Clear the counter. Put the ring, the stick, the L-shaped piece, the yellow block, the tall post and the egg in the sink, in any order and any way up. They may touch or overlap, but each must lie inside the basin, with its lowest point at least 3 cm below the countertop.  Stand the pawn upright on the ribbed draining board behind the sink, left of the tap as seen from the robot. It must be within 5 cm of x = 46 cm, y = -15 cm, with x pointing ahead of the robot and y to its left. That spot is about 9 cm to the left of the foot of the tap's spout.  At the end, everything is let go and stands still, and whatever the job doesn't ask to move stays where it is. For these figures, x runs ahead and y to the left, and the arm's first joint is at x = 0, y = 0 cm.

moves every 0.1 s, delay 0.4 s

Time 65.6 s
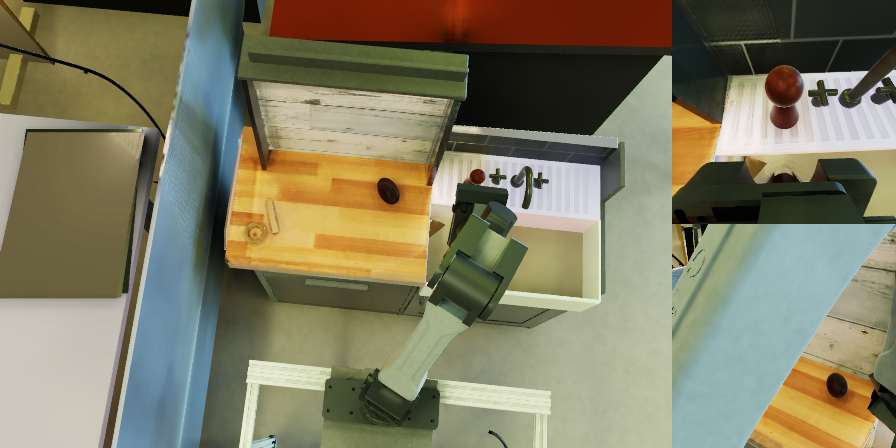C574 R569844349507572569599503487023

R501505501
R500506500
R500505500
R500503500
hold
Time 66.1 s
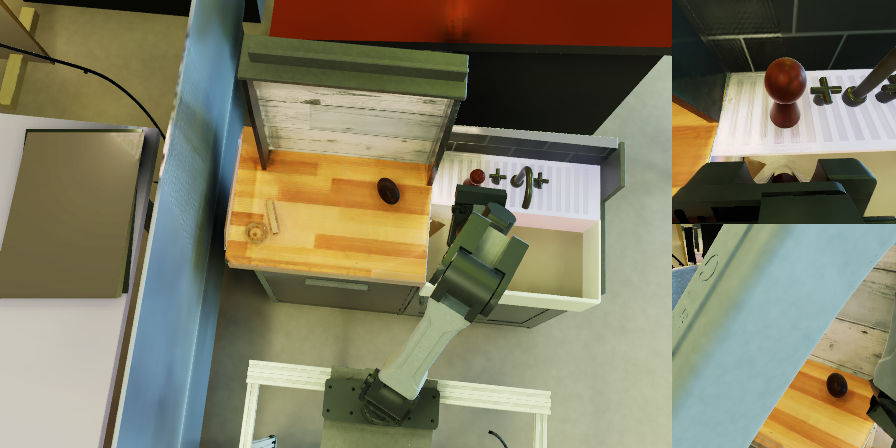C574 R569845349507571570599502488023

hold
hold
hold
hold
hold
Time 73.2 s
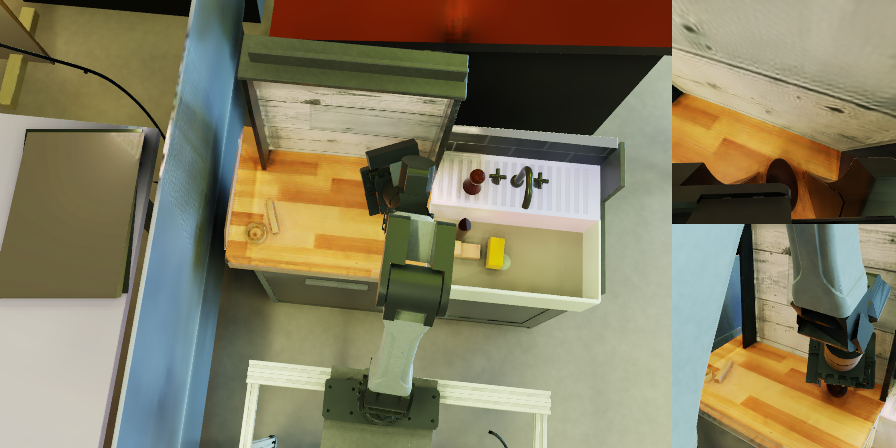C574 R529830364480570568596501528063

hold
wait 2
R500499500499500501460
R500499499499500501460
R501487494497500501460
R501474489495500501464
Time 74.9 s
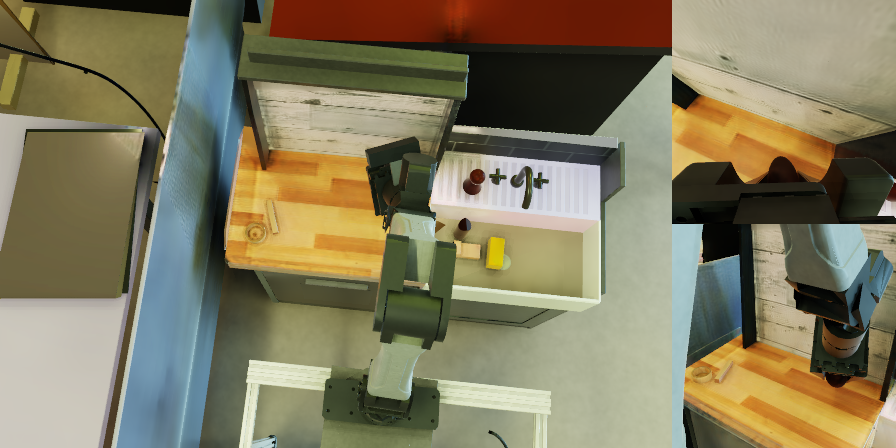C574 R529823361479573565596502528037

R501493504
R500499502
hold
hold
R504501488501496499490
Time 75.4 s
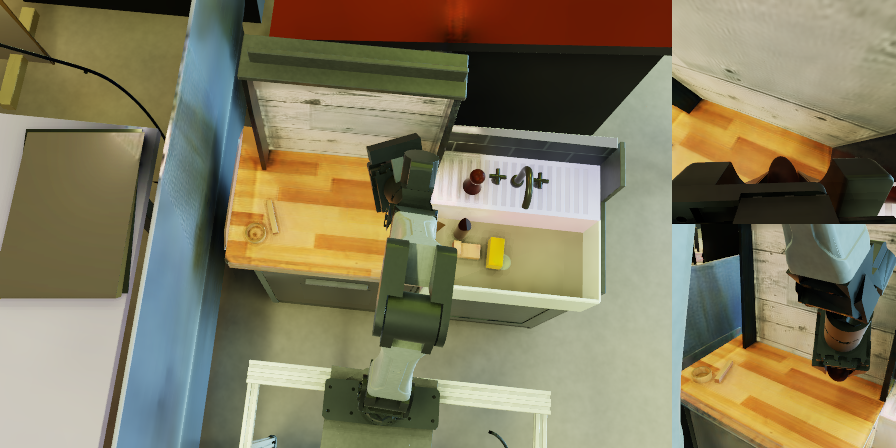C574 R529820362479571567596502528037

R508501476503493499490
R521504453501492499490
R531508436499493500490
R548508441499494500490
R558508449499495500490
R565511463498495501490
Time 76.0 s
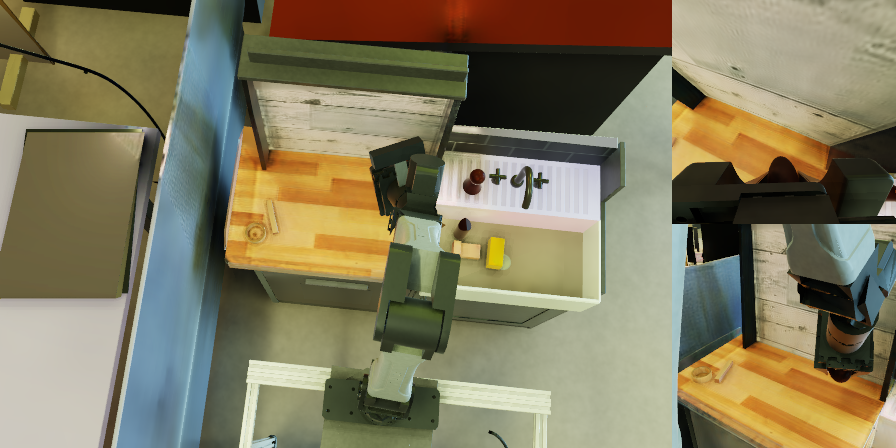C574 R531819358476570567595501532037

R566514470496495502490
R568516481497495503490
R568518482497495504490
R568526484496497504490
R568533486495499504490
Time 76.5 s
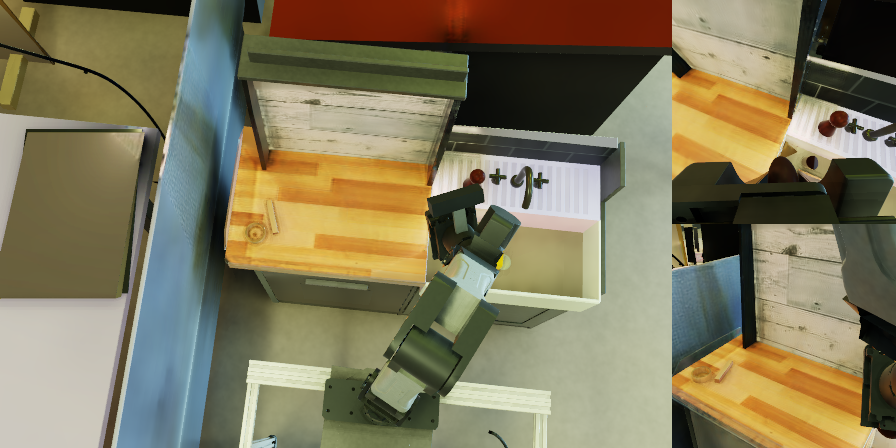C574 R558819339479570569596500529037

R558548499499499499490
R548560510502499496490
R522566513501500498490
R507566515500501501490
R497553509499501502490
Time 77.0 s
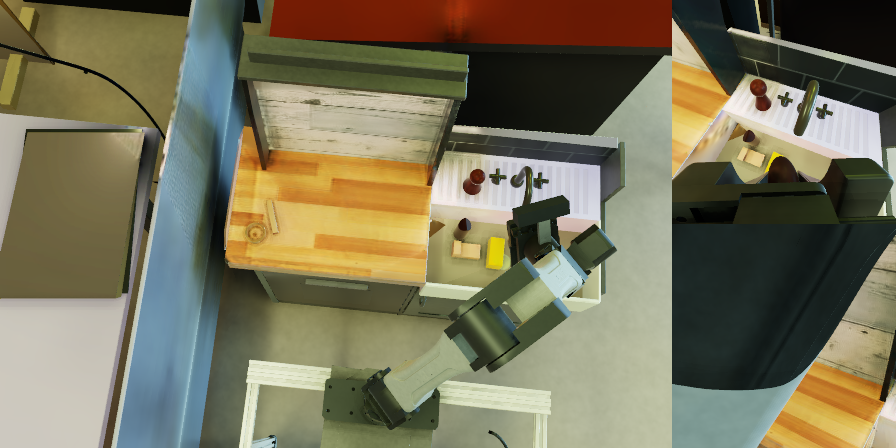C574 R594825336483570569597498525037

R494544504498501503490
R495528502498501502490
R497519501
R498513501
R498512501
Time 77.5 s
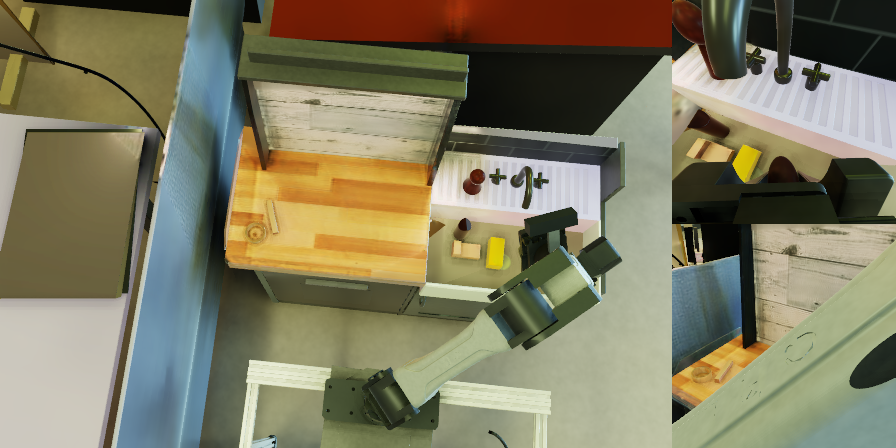C574 R602847338483570569597499525037

R496512500
R495513499498501502490
R494512498498501503490
R496509498
R499504499
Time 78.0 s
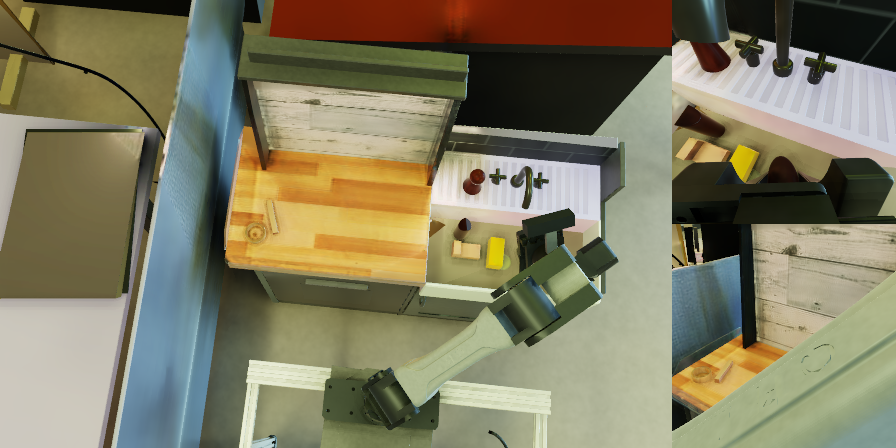C574 R602850338483570569597499525037

hold
R502499501
hold
hold
hold
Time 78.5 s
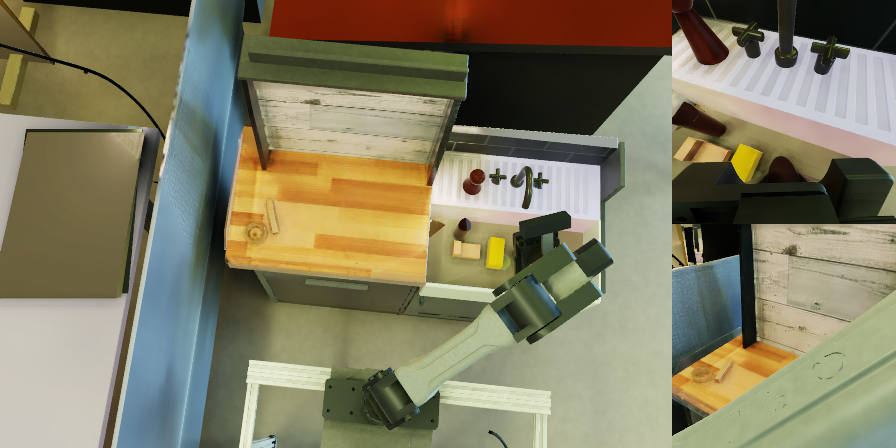C574 R601853338482571568597502524037

R500498499500500500514
R499496499500500500514
R499491499500500500514
R498487499
R494478496498500502500
R490469493497500504500
R485449491496500505500
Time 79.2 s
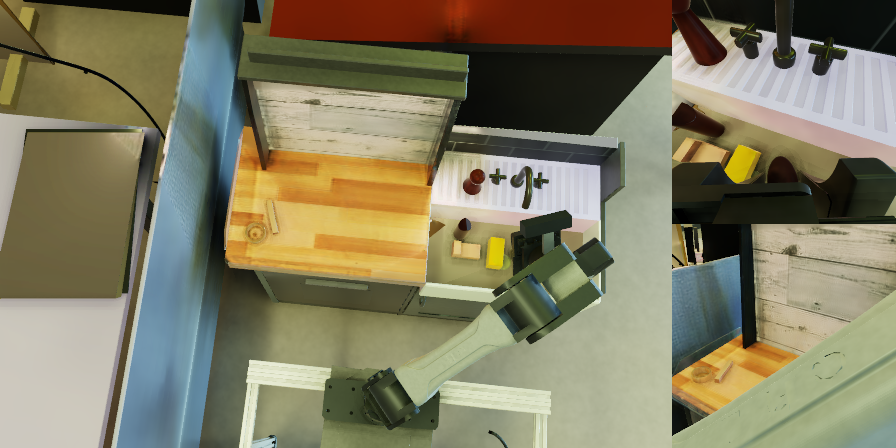C574 R601853338482571568597502524050

R481435490496500505500
R474429491495502503487
R468430492495504500487
R453444497496506498500
R444457502498507497506
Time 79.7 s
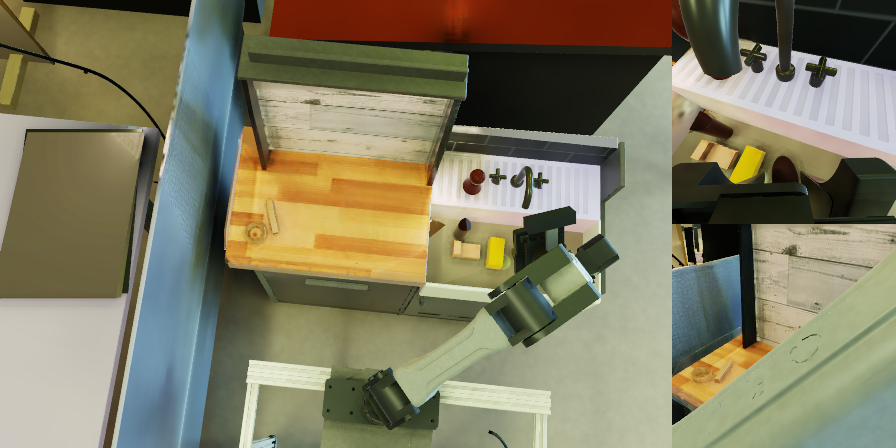C574 R600845338481572567597504523050

R432474504498507498500
R429483506499507498500
R428487505499508499500
R428488504499509499500
R429487504499510499500
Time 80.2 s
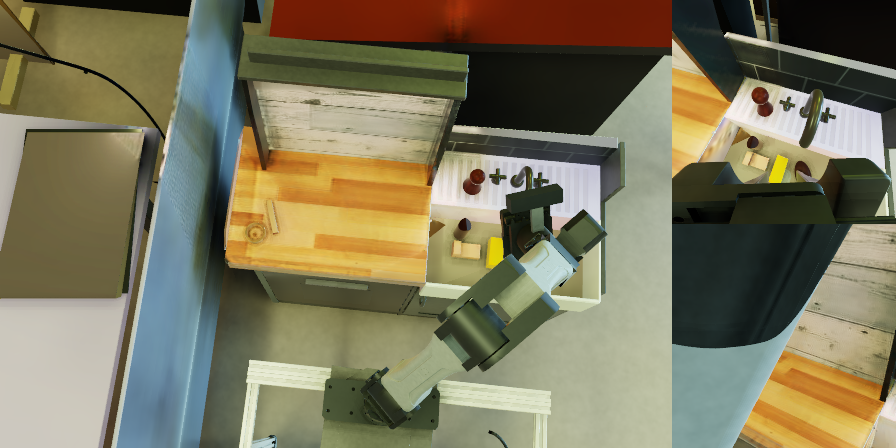C574 R585820339485574566598500522039

R429488504499511500500
R429489503499511500500
R430490501499511501500
R430490499498511501500
R431489499497511501500
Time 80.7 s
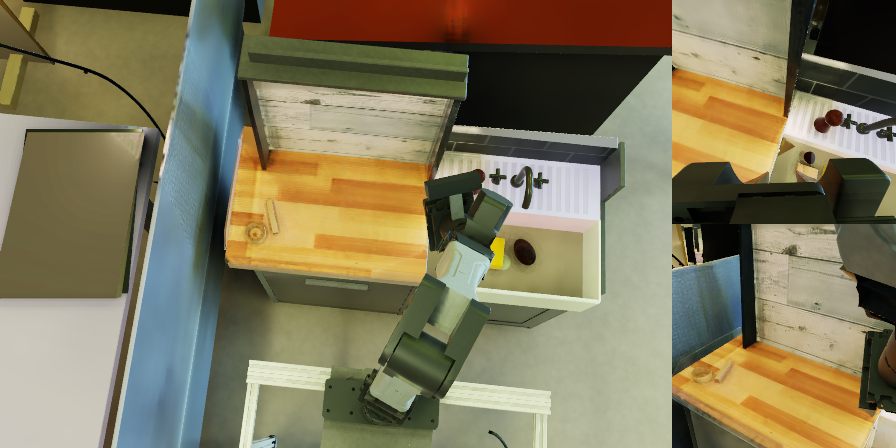C574 R551816341487577562598500521039

R431493497495510500500
R432496497493510499500
R431496503495509499500
R431500504496508500500
R438504502497507501500
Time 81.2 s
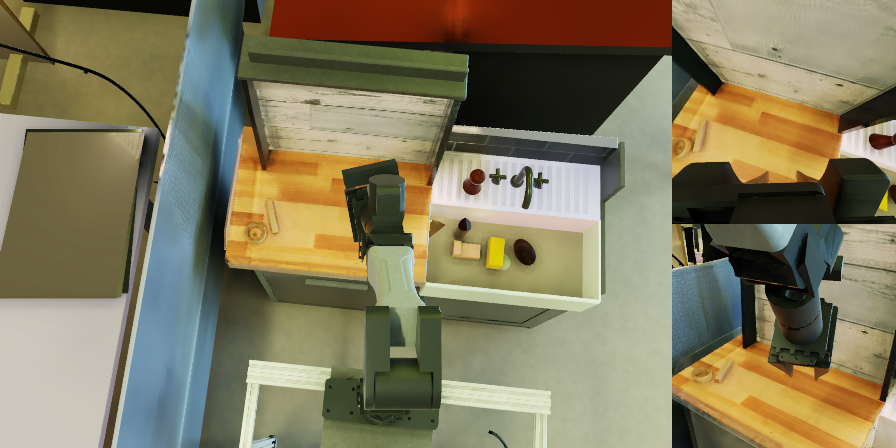C574 R517813344487579560598500521039

R445506502497505502500
R461509501497504501500
R472510499496502500500
R486512495496501499500
R492512493495500498500
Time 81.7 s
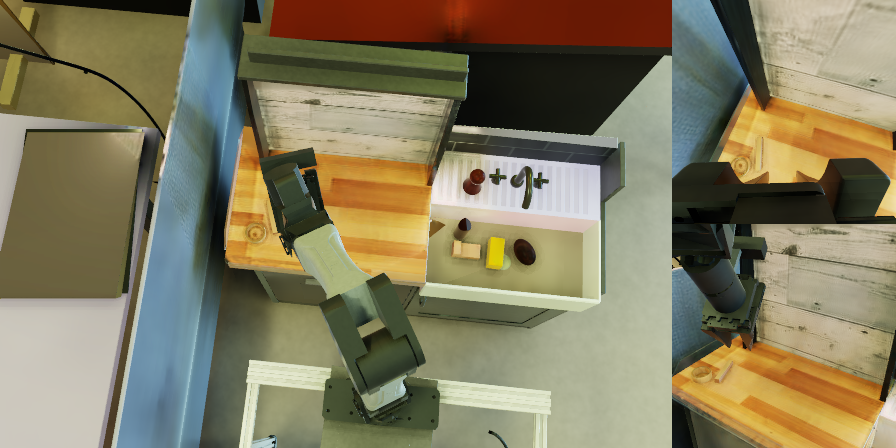C574 R484811347486579559598501521039

R499509493496501498500
R501505495497501498500
R503502496
R503502496
R503502496
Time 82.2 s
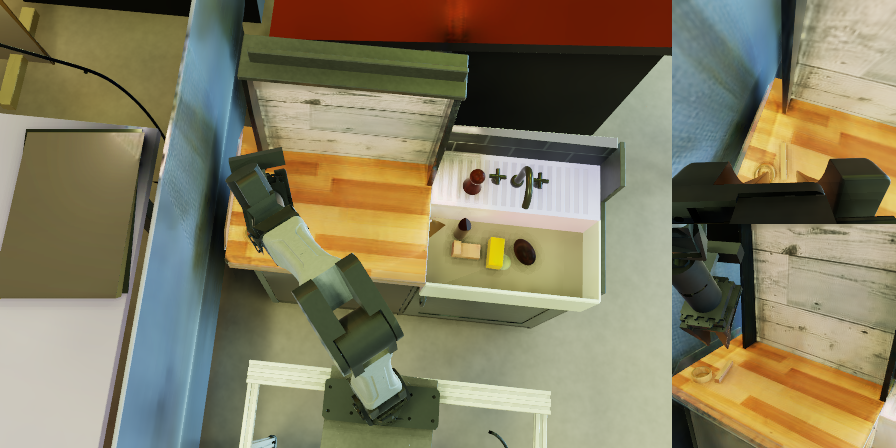C574 R472814348485580557598503521039

R503502496
R503502496
R502502497
R502501498
hold
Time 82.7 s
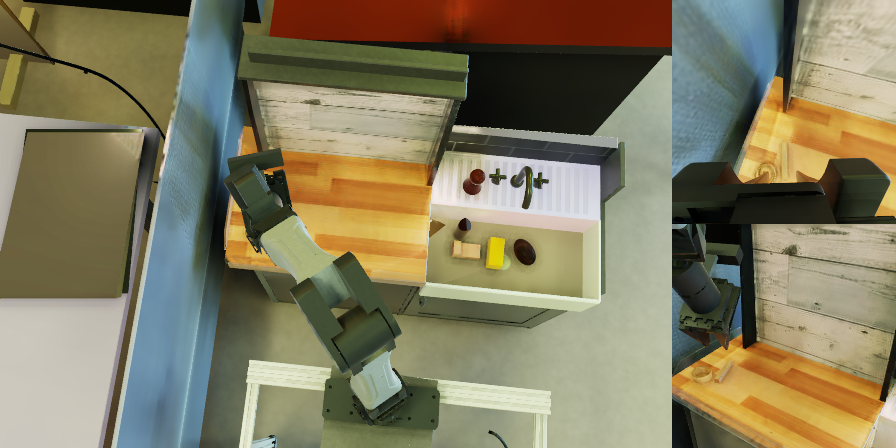C574 R472815347486581557598502521039

hold
hold
hold
R497503514503499502500
R495506527505498503500
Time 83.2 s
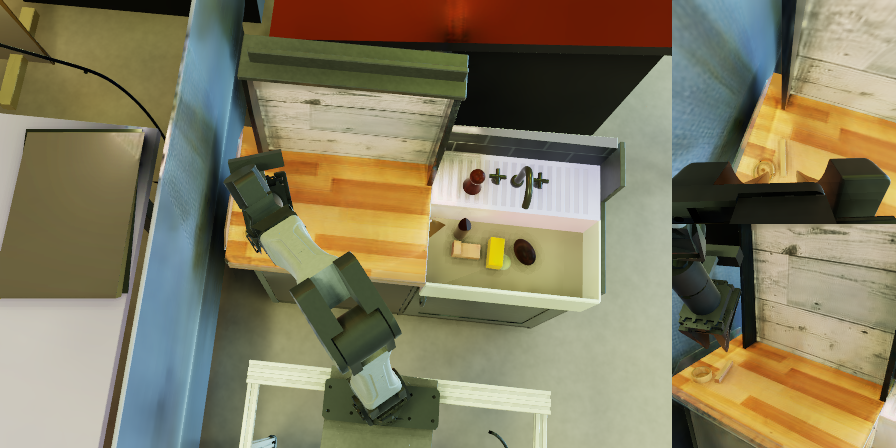C574 R473815346487582556598502521039

R491513531506498504500
R488517531506498505500
R488519524506498504500
R489519519505497504500
R494518511503498503500
R497518504501498502500
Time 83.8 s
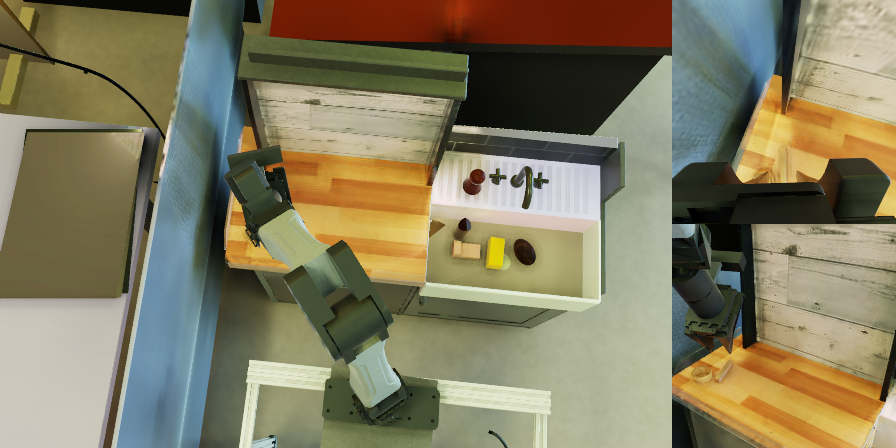C574 R472820351487582556598501520039

R499514502500498501500
R500512499499498501500
R501509499
R500507500499498501500
R500505500
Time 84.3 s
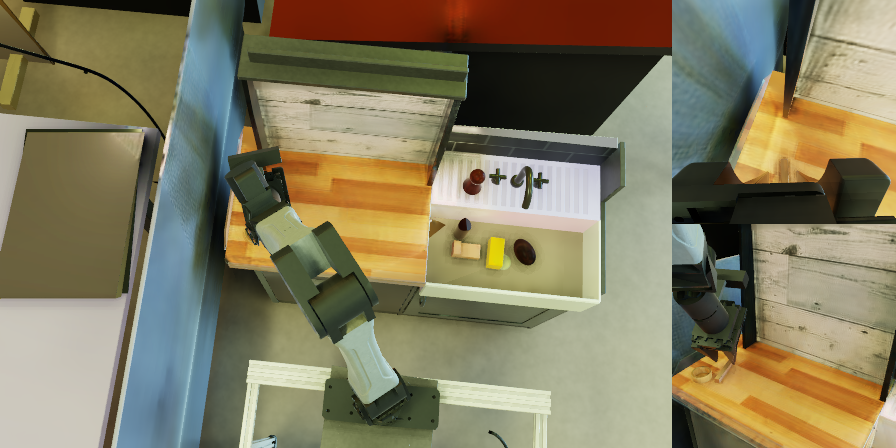C574 R470829354487581557598501521039

R500504500
R500503501
R500502501
R500502501
R500502501
